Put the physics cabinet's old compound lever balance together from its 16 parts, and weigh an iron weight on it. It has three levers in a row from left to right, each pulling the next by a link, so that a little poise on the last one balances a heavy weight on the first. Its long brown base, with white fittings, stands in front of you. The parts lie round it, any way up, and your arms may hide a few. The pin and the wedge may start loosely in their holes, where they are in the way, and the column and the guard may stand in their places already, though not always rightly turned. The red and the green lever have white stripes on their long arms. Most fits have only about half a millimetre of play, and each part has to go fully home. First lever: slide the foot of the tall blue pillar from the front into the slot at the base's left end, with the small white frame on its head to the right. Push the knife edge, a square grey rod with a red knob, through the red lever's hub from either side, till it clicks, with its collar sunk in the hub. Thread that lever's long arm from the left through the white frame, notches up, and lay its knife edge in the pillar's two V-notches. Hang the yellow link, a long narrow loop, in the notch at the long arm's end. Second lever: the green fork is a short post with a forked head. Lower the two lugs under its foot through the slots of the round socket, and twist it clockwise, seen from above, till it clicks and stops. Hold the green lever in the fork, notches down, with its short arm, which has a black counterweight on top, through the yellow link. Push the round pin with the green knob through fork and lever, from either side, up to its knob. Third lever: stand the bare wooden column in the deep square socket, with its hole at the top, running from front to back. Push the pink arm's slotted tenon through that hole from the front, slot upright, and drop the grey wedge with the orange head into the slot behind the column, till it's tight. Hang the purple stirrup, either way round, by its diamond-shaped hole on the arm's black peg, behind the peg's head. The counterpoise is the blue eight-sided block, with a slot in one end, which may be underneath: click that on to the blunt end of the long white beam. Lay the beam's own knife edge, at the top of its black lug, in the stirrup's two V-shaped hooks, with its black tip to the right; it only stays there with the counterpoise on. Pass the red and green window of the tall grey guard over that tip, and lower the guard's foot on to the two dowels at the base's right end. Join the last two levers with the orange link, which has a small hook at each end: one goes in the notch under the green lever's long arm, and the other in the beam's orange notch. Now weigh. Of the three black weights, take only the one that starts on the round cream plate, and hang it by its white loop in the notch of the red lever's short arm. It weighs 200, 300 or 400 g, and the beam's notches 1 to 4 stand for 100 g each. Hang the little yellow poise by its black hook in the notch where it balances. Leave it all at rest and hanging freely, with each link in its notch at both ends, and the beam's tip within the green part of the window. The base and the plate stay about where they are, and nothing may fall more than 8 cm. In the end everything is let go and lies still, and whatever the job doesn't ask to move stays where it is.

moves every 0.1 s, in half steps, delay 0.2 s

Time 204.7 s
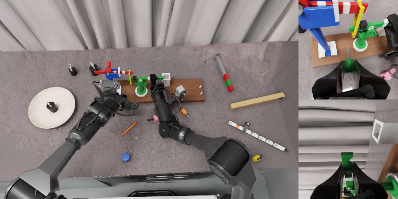C563 R505679369472497596495600502016 L477682344518576562598493480015

hold
R500506500
R500512500498500497490
R501516502
R501518502
R501512502
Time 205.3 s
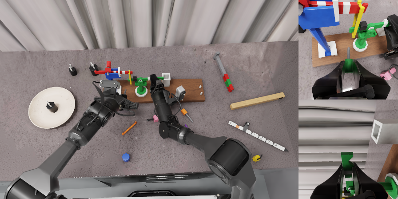C563 R505680369472497596496600502016 L477682344518576562598493480015

R502506503
hold
hold
R504500502
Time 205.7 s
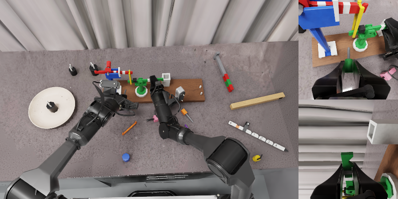C563 R504682369472498596498600501016 L477682344518576562598493480015

R504500502
R504500502
R502498503
hold
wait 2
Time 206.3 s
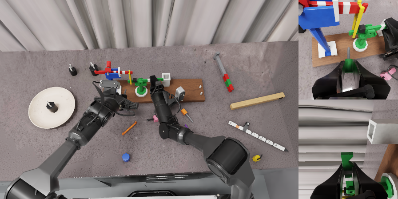C563 R505682369472498596497600501016 L477682344518576562598493480015

hold
L498494494501500492490
L497488487502498483490
L493478475504496469490
L492468471506496459490
L492466468508494453490
L495468471511494450490
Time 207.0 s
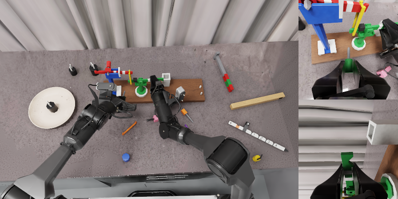C563 R505682369472498596497600501016 L476680340524574563597484481015

L504480479513492449490
L513490487512490447490
L528502503506486449490
L538512516500482449490
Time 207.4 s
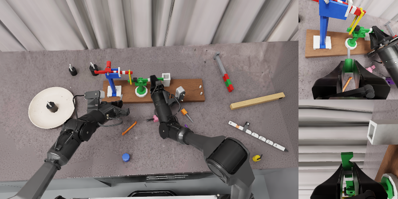C563 R505682369472498596497600501016 L475676334540563566590461482015

L546518532493478452490
L552528540485476456490
L549528546485480468490
L544522542488486479490
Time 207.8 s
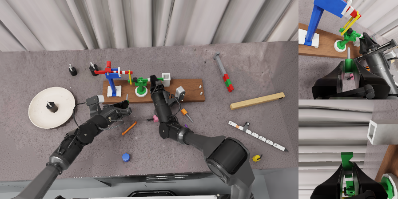C563 R505682369472498596497600501016 L482676336550550571578439488015

L540512537492492486490
L536504530494496489490
L533504522495500494490
L529502518496502495490
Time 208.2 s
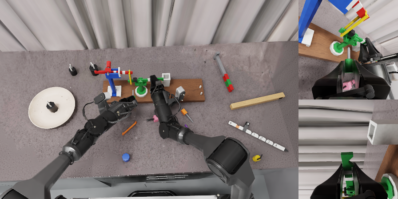C563 R505682369472498596497600501016 L487679342548549573572431498015

L527500514496502495490
L526500513496502495490
L526500513
L523500513
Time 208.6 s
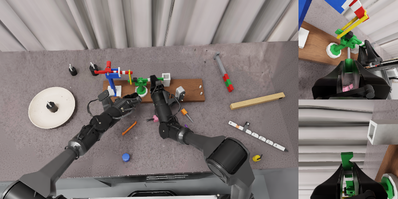C563 R505682369472498596497600501016 L490679346548548573571430500015

L522498511
L516498508
L512498503
L510498500
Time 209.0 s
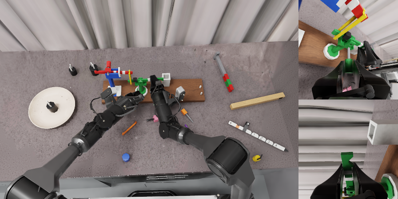C563 R505682369472498596497600501016 L492680348548549573571430500015

L510498500
L510498500
L512498498
L509500498
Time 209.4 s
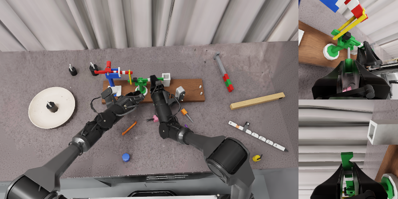C563 R505682369472498596497600501016 L492679348548549573571430500015

L508500497
L504500499
hold
hold
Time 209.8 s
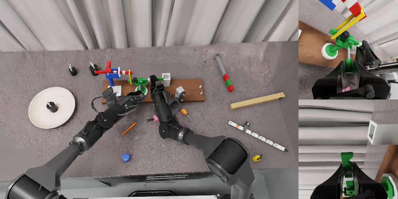C563 R505682369472498596497600501016 L493679348549549572571429500015

hold
hold
L502498506500494497490
L505496509501490494490
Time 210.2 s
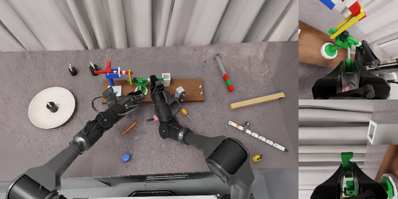C563 R505682369472498596497600501016 L494679348549549572570429500015

L506496513501486492490
L500494513502488496490
L496494508503492498490
L495494507
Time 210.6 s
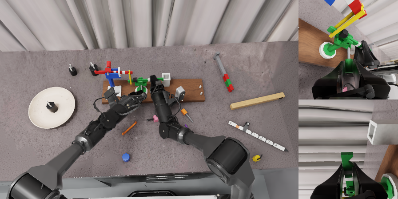C563 R505682369472498596497600501016 L495679348548548573568427503015

L494494505
L494494505
L494496505
L495496504
L497496502
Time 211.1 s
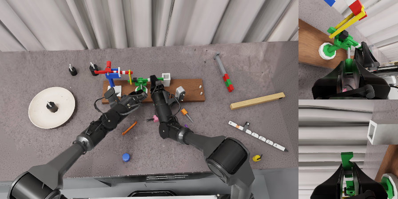C563 R505682369472498596497600501016 L495679349547547574568427504015

hold
hold
hold
L496502501501496504490
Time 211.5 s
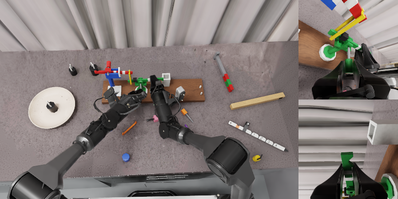C563 R505682369472498596497600501015 L494679349546547575568427504015

L493504501502494509490
L493504501502494509490
L493508498499496508490
L495508497497500505490
L498508494
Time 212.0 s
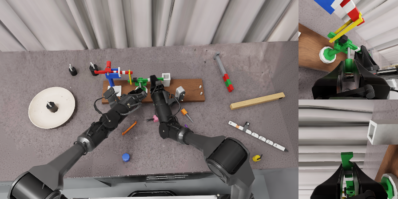C563 R505682369472498596497600501015 L494678350543545578569428504015

L502508493
L505506493
L505504493
L505502493
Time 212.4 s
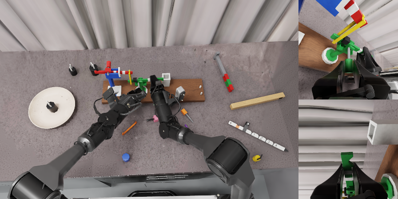C563 R505682369472498596497600501015 L493679351541546579570429505015

L503502495
L503500498
hold
L503498498
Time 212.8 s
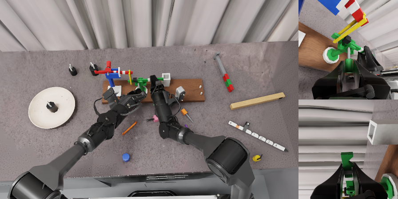C563 R505682369472498596497600501015 L493679350541547578571430505015

L503498498
L503498498
hold
hold
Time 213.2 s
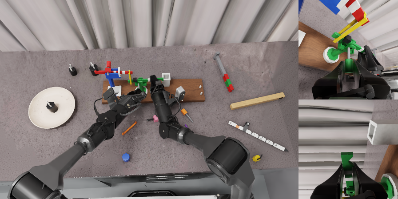C563 R505682369472498596497600501015 L493680350541547578571430505015

hold
hold
L502500499502500499490
L503500498
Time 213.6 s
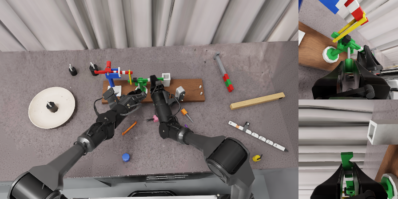C563 R505682369472498596497600501015 L493679350542547578571429505015

hold
hold
hold
hold
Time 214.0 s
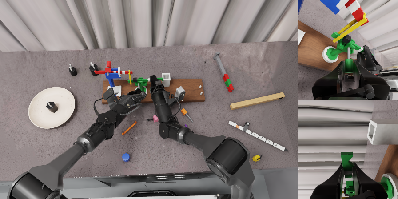C563 R505682369472498596497600501015 L493679350542547578570429506015

hold
hold
hold
hold
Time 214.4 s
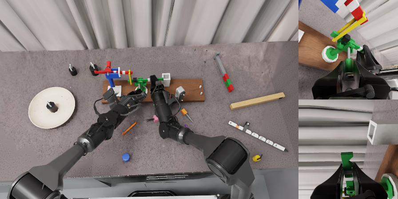C563 R505682369472498596497600501015 L493679350543547577570428505015

hold
hold
hold
hold
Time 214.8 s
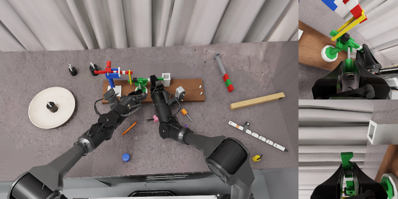C563 R505682369472498596497600501015 L494679349543547577570428504015

hold
L499500506
L499500508
L500500513
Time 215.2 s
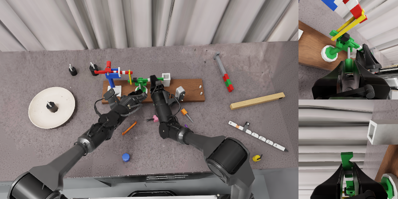C563 R505682369472498596497600501015 L494679349543547577570428504015

L500500516
L500498516
L498500514
L499500511
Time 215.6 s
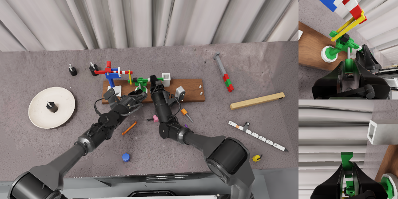C563 R505682369472498596497600501015 L494679350543546578570428504015

L499500511
L500500510
L499502508
L498502507
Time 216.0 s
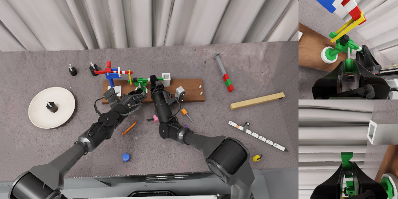C563 R505682369472498596497600501015 L494679350543546578570429504015

L498500504
L498500504
hold
hold
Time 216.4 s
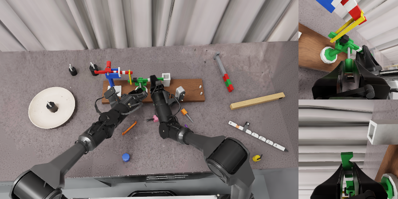C563 R505682369472498596497600501015 L494679351543547577570429504015

L500498503
L502498503
L504498502
L504496502
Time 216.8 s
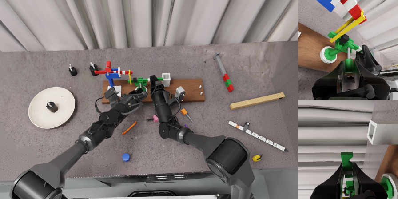C563 R505682369472498596497600501015 L494680351543547577570429504015

L501496502
L498498501
L496498501
L493498501
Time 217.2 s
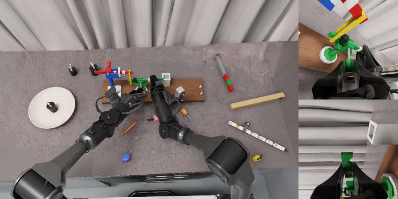C563 R505682369472498596497600501015 L495680351543547577570429504015

L494496499
L496496498
L498494497
L498492497
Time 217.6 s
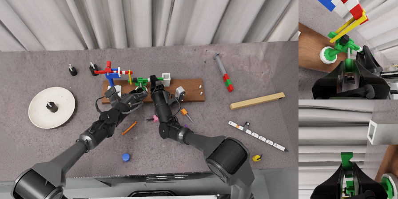C563 R505682369472498596497600501015 L495680351543547577570428505015

L500492497
L500492497
L503492498
L503494498
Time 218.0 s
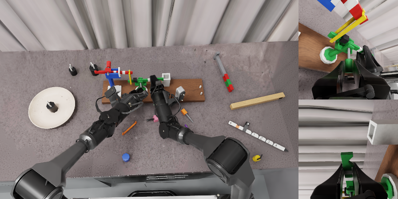C563 R505682369472498596497600501015 L495680351543547577570429504015

L499494498
L496494498
L497494500
L497494500
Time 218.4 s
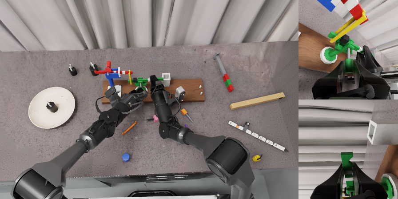C563 R505682369472498596497600501015 L495680351543547577570429504015

L499494498
L499494498
L499494498
L499494498
L499494498
L499496498
L499496498
L497496500
L497496500
L497496500
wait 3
L496496501503500500490
L493496501504500502490
L493496501
L496496501
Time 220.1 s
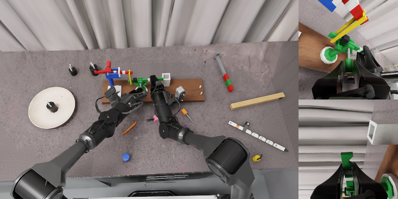C563 R505682369472498596497600501015 L494680351543547577570429505015

L496496501
L496496501
L496496501
L495496504
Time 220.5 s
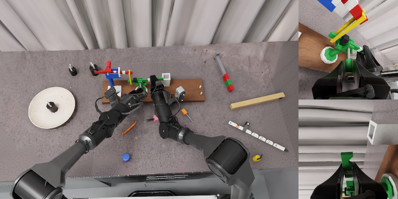C563 R505682369472498596497600501015 L494680351543547577570429504015

L495496504
L495498504
L495498504
L497504505
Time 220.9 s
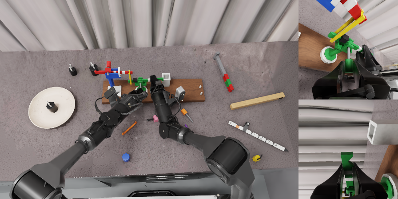C563 R505682369472498596497600501015 L494679351544546577570429503015

L498508504
L500508503
L500508503
L500508503
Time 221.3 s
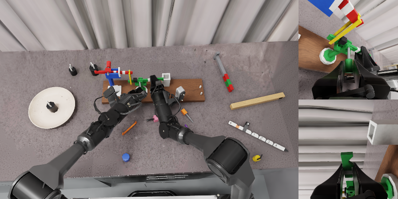C563 R505682369472498596497600501015 L494678351544545578570429502015

L499514506496498501490
L502518509494496502490
L501518507494496502490
L501516507494496502490
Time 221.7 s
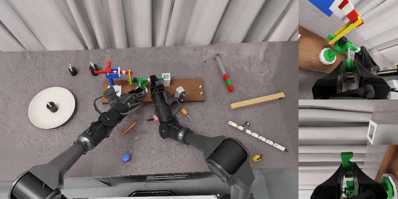C563 R505682369472498596497600501015 L494678351544545578570429502015

L501516507
L501516507
L501516507
L501516507
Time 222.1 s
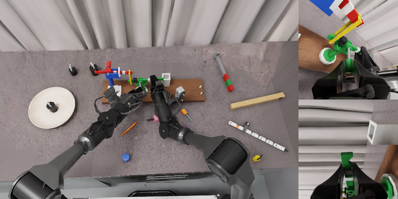C563 R505682369472498596497600501015 L494678351543546578570428504015

L499516508
L499516508
L499516508
L501516507
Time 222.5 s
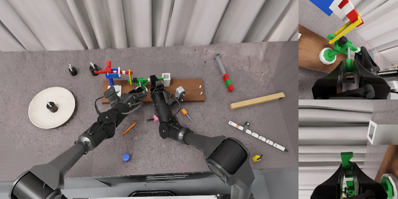C563 R505682369472498596497600501015 L494678351542546578570429504015

L499516508
L499516508
L501516507
L499516506
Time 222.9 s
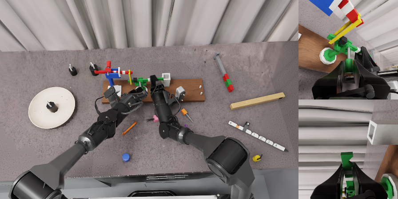C563 R505682369472498596497600501015 L494678351542546578570429504015

L499518511
L498520517498502501490
L496520521
L495522522
L494524525
R498502497 L493526526
R498502497 L492524522
R498502497 L491522517
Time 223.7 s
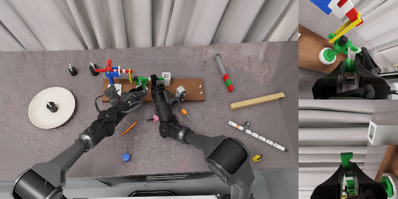C563 R505681370473498596496600501015 L494678353543546578570429503015

L490520516
L488520514
L488520514
L488520514
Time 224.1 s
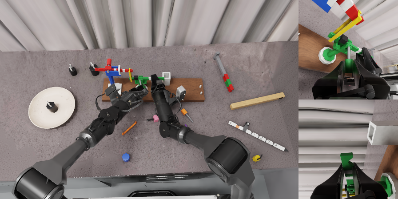C563 R506681370473498596496600501015 L495679353544546577570429502015

L488520514
L488520514
L488520514
L488520514
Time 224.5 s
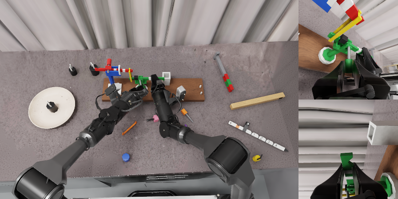C563 R506681370473498596497600501015 L495679353544546577570429502015

L488520514
L488520514
L488520514
L488520514
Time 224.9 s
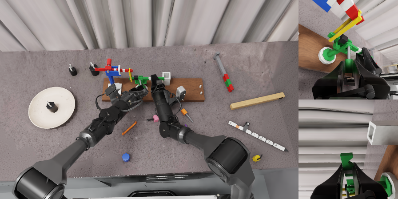C563 R506681370473498596497600501015 L495679353544546577570429502015

L488518514
L488520514
L488518514
L488518514
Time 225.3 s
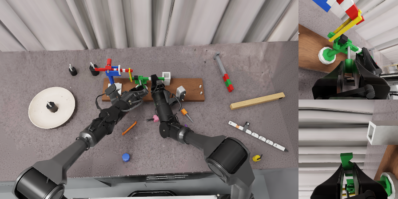C563 R506681370473498596497600501015 L495679353544546577570429502015

L488518514
L488520514
L488518514
L487520513
